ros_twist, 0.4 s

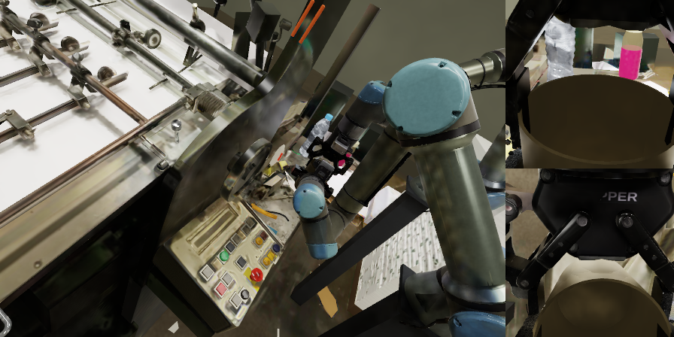R 430 117 24, 0 -1 -100, 100 9 0, 78. L 431 111 -8, 8 -94 -34, -100 -8 0, 87. Camera 441 919 479, 19 -78 -60, -78 -49 39

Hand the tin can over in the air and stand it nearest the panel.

right_twist: {linear: {x: 0.000, y: 0.000, z: 0.000}, angular: {x: 0.00, y: 0.00, z: 0.00}}
right_gripper: {position: 0.038}
left_twist: {linear: {x: -0.001, y: 0.002, z: 0.000}, angular: {x: 0.00, y: 0.00, z: 0.00}}
left_gripper: {position: 0.048}
